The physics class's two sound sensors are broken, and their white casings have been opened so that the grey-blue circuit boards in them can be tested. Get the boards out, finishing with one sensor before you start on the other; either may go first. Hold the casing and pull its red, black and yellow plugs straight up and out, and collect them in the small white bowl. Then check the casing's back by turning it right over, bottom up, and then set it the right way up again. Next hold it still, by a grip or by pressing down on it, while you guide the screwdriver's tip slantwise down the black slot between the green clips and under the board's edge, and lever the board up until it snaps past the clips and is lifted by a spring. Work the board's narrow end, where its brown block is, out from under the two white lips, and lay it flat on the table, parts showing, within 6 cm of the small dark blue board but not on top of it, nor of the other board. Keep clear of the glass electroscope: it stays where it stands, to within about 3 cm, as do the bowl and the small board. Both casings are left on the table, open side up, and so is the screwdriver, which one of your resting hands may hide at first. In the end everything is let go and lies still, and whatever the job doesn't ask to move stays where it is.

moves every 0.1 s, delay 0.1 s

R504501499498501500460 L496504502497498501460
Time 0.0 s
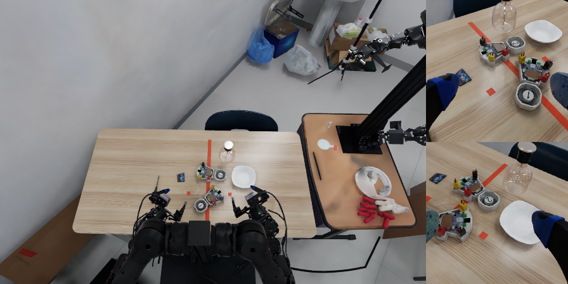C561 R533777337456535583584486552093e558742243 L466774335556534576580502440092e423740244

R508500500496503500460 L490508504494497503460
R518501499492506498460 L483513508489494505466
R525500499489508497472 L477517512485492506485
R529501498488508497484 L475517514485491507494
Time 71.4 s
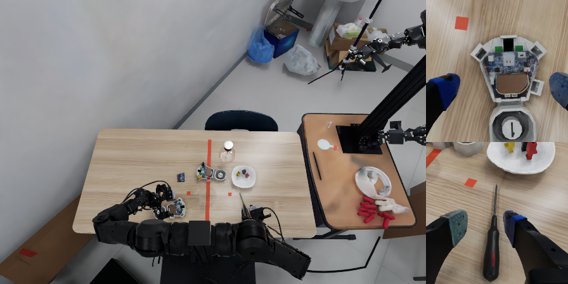C561 R541809328472548583594496534035e573738261 L456809332557582510515502401090e405732290

R502500500
R502500500
R502499500
hold
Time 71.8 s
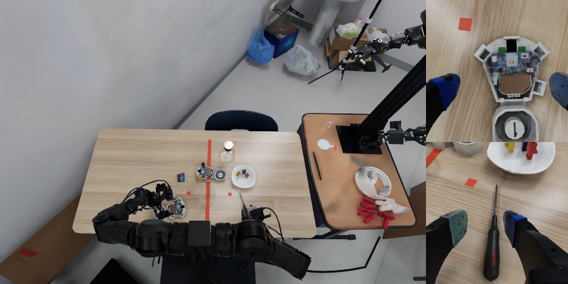C561 R541809328472548583594496534035e574738261 L456809333557582511516503401090e405732290

hold
hold
hold
L504504498
L508508496500498500500
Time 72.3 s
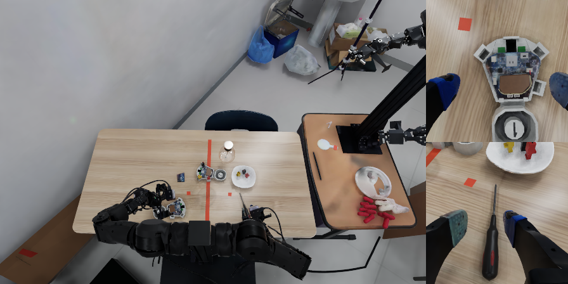C561 R541809328472548583594496534035e574737261 L456809333557582511516503401090e405732290

L513516493
L518523489498498499500
L514521491
L507517493
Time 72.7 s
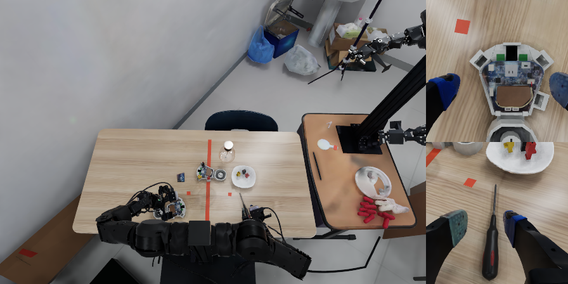C561 R542809328472548583594496534035e574737261 L460814332556581514520503402090e406735291

L502510497500501500460
L502505497500501500460
L503502498500501500460
L502502498499500500460
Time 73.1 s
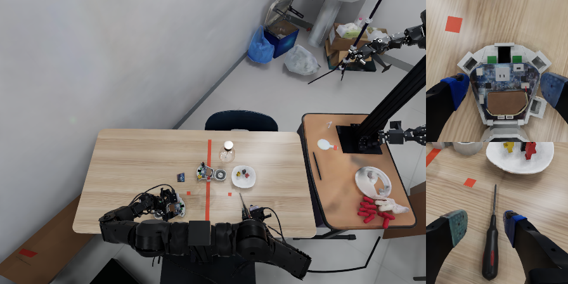C561 R542809328472548583594496534035e574737261 L461817332557581514520503402072e408737291

L502502498499500500460
L502502498500501500460
L505501499
L507500499
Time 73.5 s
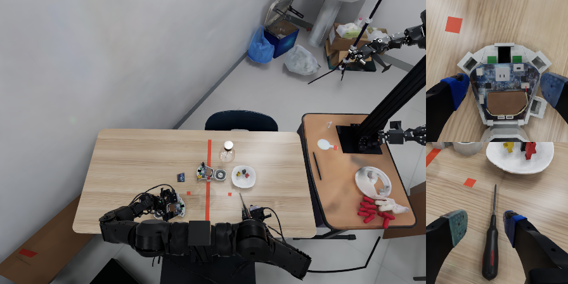C561 R542809328472548583594496534035e574737261 L461817332557581514520503402072e408737291

L509499500
L510498501
L509491501
L508483502
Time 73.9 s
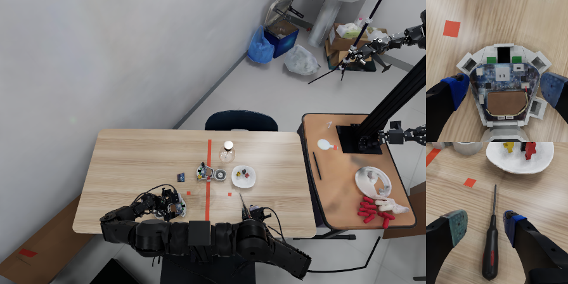C561 R542809328472548583594496534035e574737261 L463817331556582513519503402072e408737291

L505471501
L499464502
L497474504
L496490503
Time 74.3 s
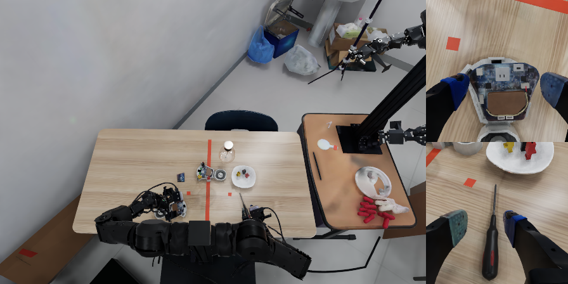C561 R542809328472548583594496534035e574737261 L465808330557581512519501402072e406733290

L497498501
L498498501
L499498501
L499498501
hold
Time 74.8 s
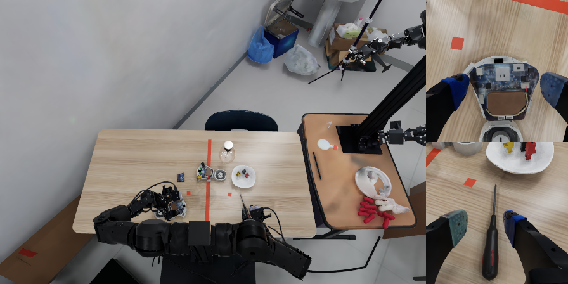C561 R542809328472548583594496534035e574737261 L465807331556582512519502402072e405732290

hold
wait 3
L498500504499496500490
L497500509499493500490
L493499519500488501490
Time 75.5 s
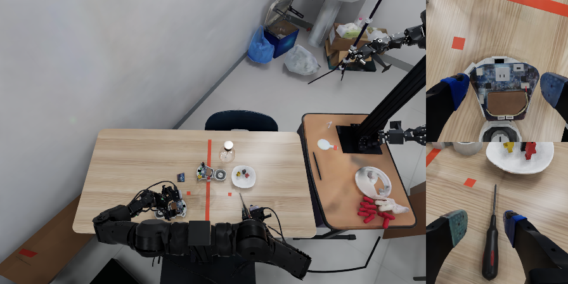C561 R542809328472548583594496534035e574737261 L464806331556582513522501402072e405732290

L490499526501483501490
L491499529501481501490
L492501528500481500490
L492502528500482500490
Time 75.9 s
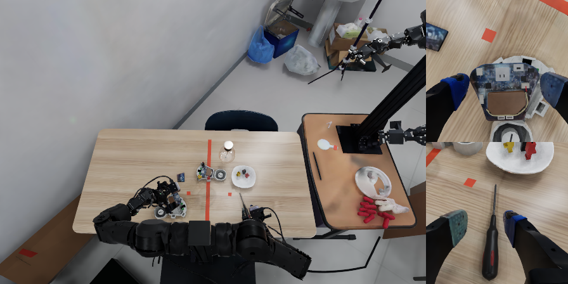C561 R542809328472548583594496534035e574737261 L460806342550582526544501410072e405733290

L492504528500482500490
L493506528501481500490
L493507528501481500490
L494511527500481500490
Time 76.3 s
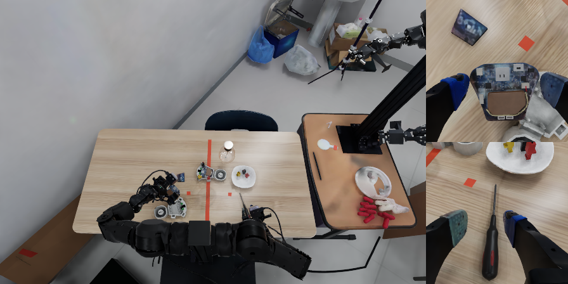C561 R542809328472548583594496534035e574737261 L456807354541583538566502425072e408736293

L494513527500481500490
R497500506498502500482 L498524519500487499490
R494500511497504499482 L501533510500493499490
R493497513499503500489 L502530503499497500490
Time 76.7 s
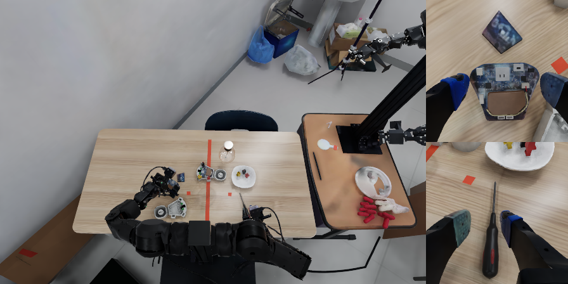C561 R541809328474551582595496532024e573738261 L453813364532582547581502442072e413742296

R487496522497506501500 L504521500
R483497530494510500500 L504515499
R480493531496509502500 L503512498
R479492532496508502500 L503507498499500500514
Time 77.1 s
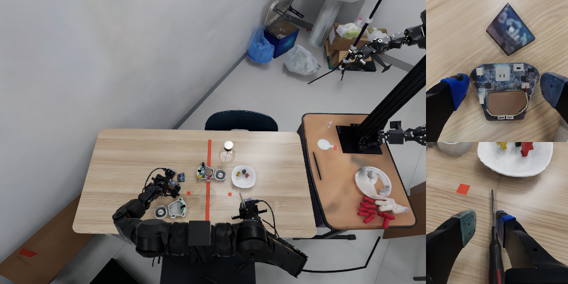C561 R538809336484557580597496522018e571742264 L452820365531582548582502444072e417745298

R479496532493509501500 L503504498499501500513
R478493531496508502500 L503503498500501500511
R477492533496509501500e475524520 L502499498
R477496533494510500500e469525524 L502495498
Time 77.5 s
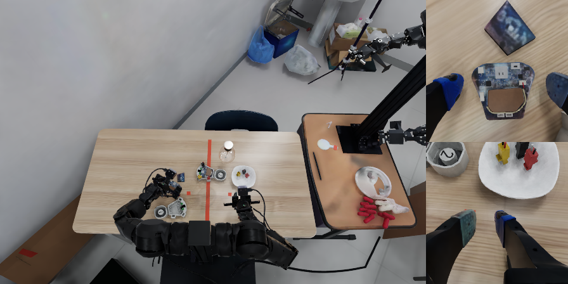C561 R532809346494565576599497510018e565750270 L453821365531582548582502443083e417746298

R478494532496509502500 L501494498
R482493534496509501500 L497489498
R481495535494510500500 L498483499
R478494532495508501500e462513529 L498483499e493496493
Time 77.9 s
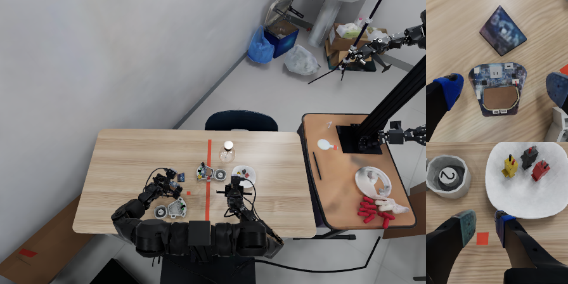C561 R526808357505572569600497496018e555757280 L454817364532582547581502442083e416745297

R482499530497506501500e461511521 L502482495500499501460e493497491
R487508524496506502500 L507484490500499500460
R491510520497505500500 L510487488499501500470
R492506519498503500500 L506490490499500501489
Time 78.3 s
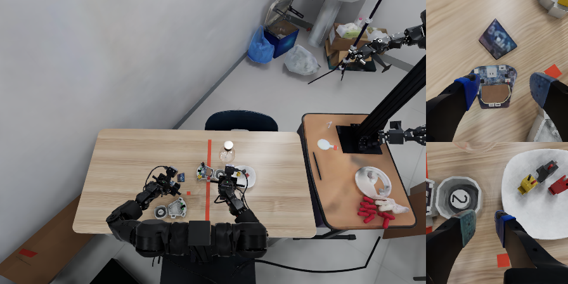C561 R520810366511577563599497487018e543760289 L456810363532582548582502442047e413743294

R493504516499502500500e478501511 L504491493
R496500512e482501505 L503495494
R495503506 L502497495
R497505505 L502497495
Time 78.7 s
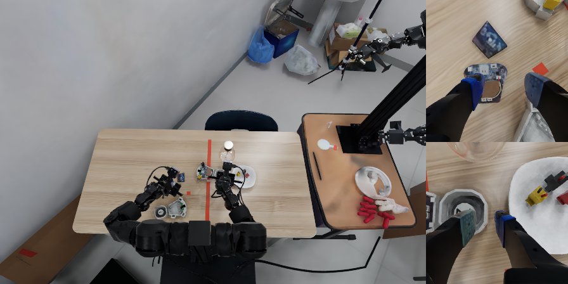C561 R518812371513577562599496485018e536760293 L458806361531582548582503442040e411741293

R498505506 L502496495
R498503507 L502496494
R498503506 L502496494
R497503506 L502497495
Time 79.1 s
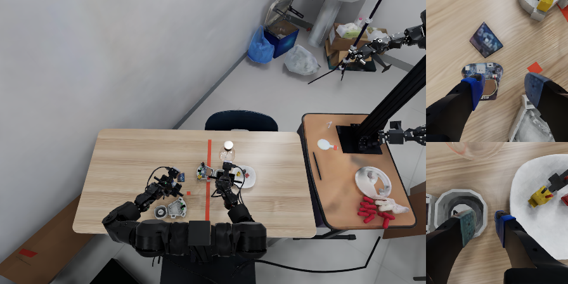C561 R519814372513578562599496484018e535760294 L459804360531582548582503442040e411740293

R497501505 L501499497
R497499504 L499501498
R497497503 L499502498
R497498503 L499502498
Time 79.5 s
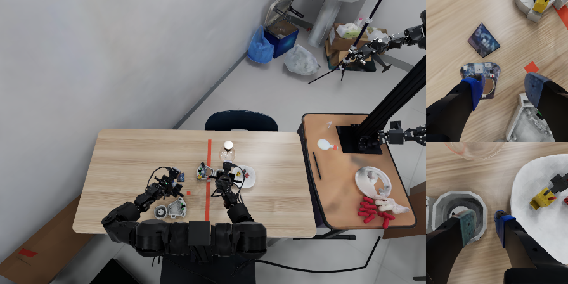C561 R519816372513578561599495484018e534760295 L460803359531582548582503442040e410740292

R497498502 L499502498
R497498502 L499502498
R498498502 L499501499
R499499502
hold
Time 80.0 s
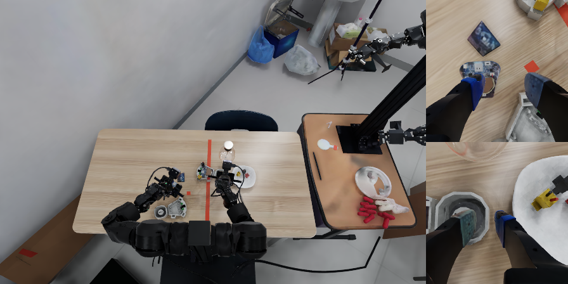C561 R518815373513578562599496485018e534760295 L460803359531583547582503442040e410740292

hold
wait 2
R500503500
R500506500
R501510500
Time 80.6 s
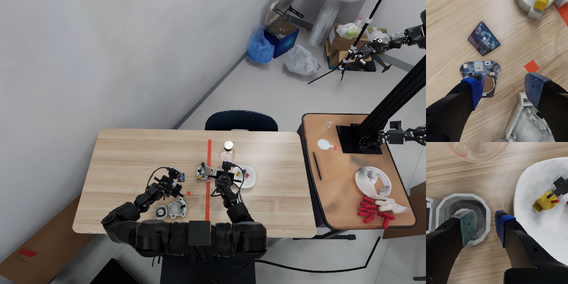C561 R518816373513577562599496485018e533760295 L459803359531583547582503442040e410740292

R501511500
R501510500
R500506500
R500503500
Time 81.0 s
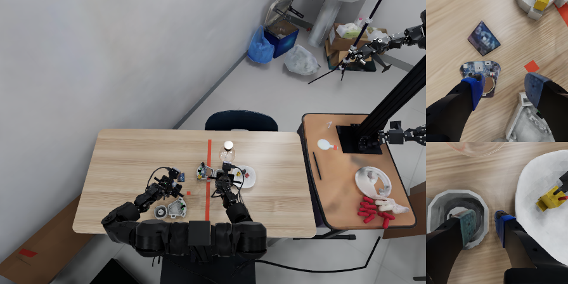C561 R518819373513577562599496485018e532760296 L459803359531583547582503442040e410740292

R500502501
R500503500500501500491
R500503500499501500491
R500506499499500500495
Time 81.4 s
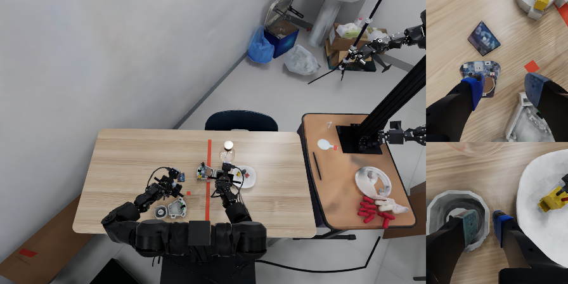C561 R518820373513577562599496484012e531760296 L459803359531583547582503442040e410740292

R501507500
R501506499
R500503499499500500492
R500500501500500500492
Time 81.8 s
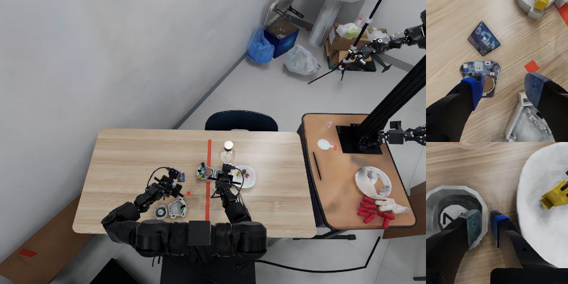C561 R518823373513578562599496484006e531759297 L459803359531583547582503442040e410740292

R500499501
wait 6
R498490498
R496479497
R492474494502491501498
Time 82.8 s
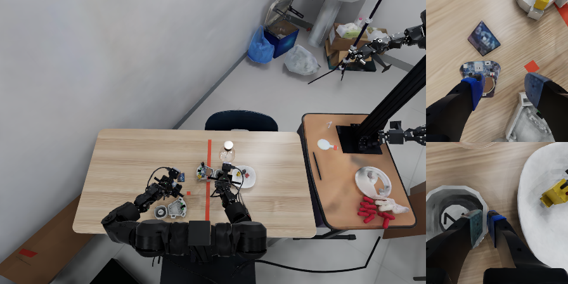C561 R517820373513579560599496483003e532760296 L459803359531583547582503442040e410740292

R490476488502482501498
R492486484501479499498
R493493483501479499498
R492498484500479499498
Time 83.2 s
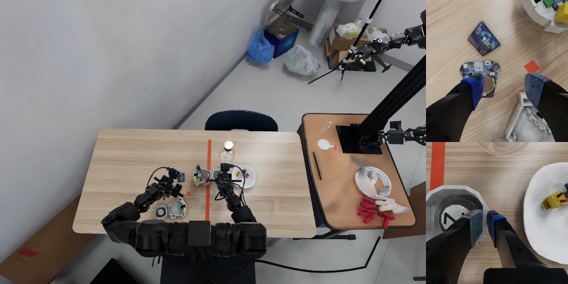C561 R514812369499578563600497506003e540760291 L459803359531583547582503442040e410740292

R493500484500479500498
R493500484500479500498
R494500484501479500498
R493500485501479500498
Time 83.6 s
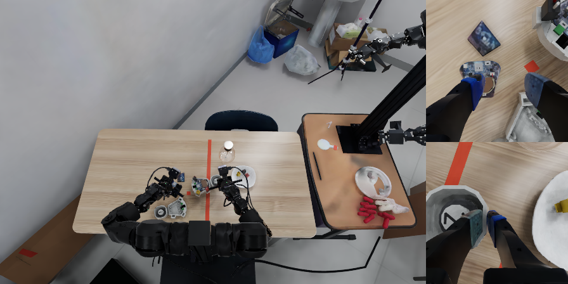C561 R512812363481578559594497534003e548759288 L459803359531583547582503442040e410740292

R492500485500479500498
R492500485500479500498
R492500486501479501498
R492499488501480501498
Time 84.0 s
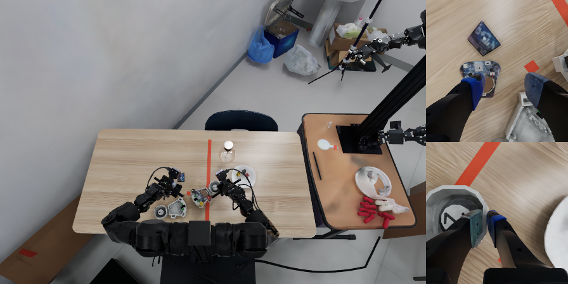C561 R510813357464579551580497560003e553757288 L459803359531583547582503442040e410740292

R492500488500480500498
R492501488500480500498
R492501489501480501498
R492502488501480501498
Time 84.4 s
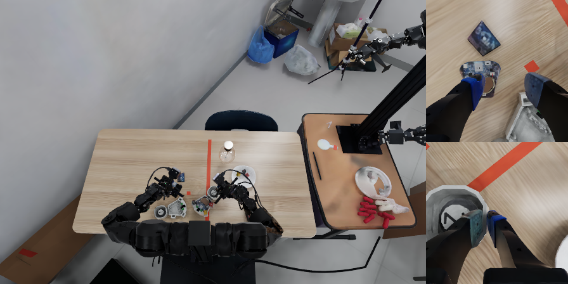C561 R507814352451578538559498581003e557754290 L459803359531583547582503442040e410740292

R493502488501480500498
R492502488500479500498
R492502488500479500498
R492503489500480501498
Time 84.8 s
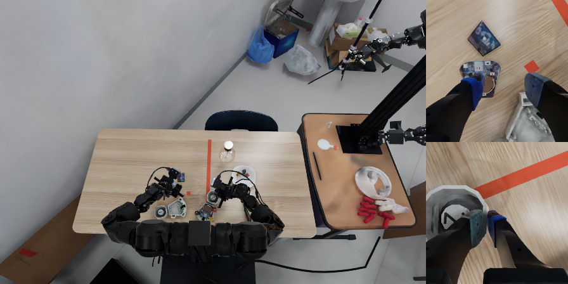C561 R504815348442578523533497594003e558752294 L459803359531583547582503442040e410740292

R491503488500480501498
R490507489500481501498e497490523
R489510489500482501498e495487528
R495514494500488500498
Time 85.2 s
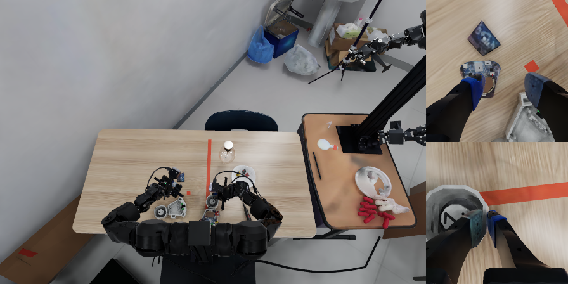C561 R501817343437578506507498600003e557750300 L459803359531583547582503442040e410740292

R499517499500495499498
R499510500499499500514 L504501499500504499476
R497503498499500501508 L507501497500507499476
R498495499 L514501496501512499487
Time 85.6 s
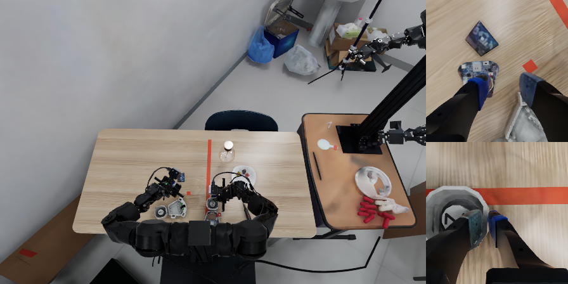C561 R501822343438578502500498600009e554749305 L460803358533583546580502440024e410740292

R500492498 L519501495501516498500
R501483498 L522501495501518498500
R502476499 L524500495502519498500
R513473498500506500500 L525500495502519498500
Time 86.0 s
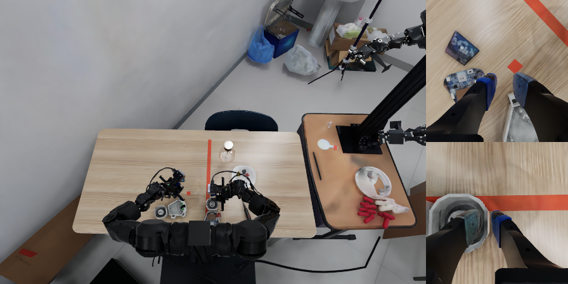C561 R500817343437578501500498600011e557748304 L467804355543582538566500425017e411740294

R525474497501513500500 L524500495502518498500
R522487496500511499500e526485488 L516500498501511498500
R524493491499510499521e523484487 L516500498501511498500
R530491491499513499521 L518500496501515499500
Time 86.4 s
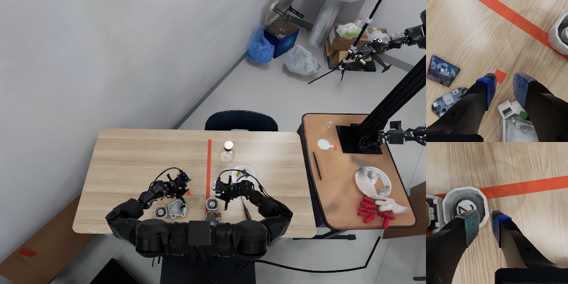C561 R506809342437577511514497599015e566743298 L474804352552580530549500413017e413741297

R529492494500512499513 L517500497501512499500
R531497491499512498500 L517499498502512498500
R532497491499515500500 L519500496501515498500
R531499491499513499500 L517500497501512498500
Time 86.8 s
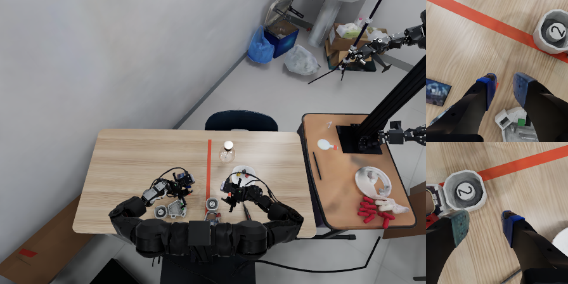C561 R516805341440577523531496595032e574737292 L480804349558579520533501406017e415742299

R532499490498513499500 L518499498502512498500
R533496491498515500500 L519500495501515498500
R531498492499512499500 L517500496501513498500
R524500492499509499500 L521501497501514498500
